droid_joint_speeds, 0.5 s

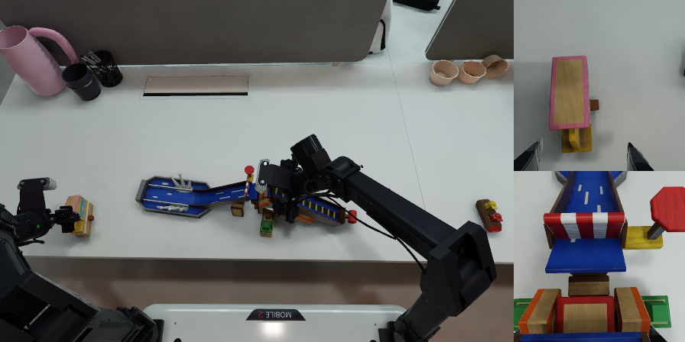R joints 35 102 77 -36 -25 -41, 319 0 116, 9 61 -79, 99 -14 0, 67. L joints 53 85 65 -48 26 44, 260 524 128, 50 1 -86, 7 -100 3, 56. Camera 2 7 865, 46 4 -89, 1 -100 -4

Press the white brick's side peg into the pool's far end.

[0.00, 0.00, 0.00, 0.00, 0.00, 0.00, 0.70, 0.00, 0.03, -0.13, 0.19, -0.03, -0.05, 0.37]
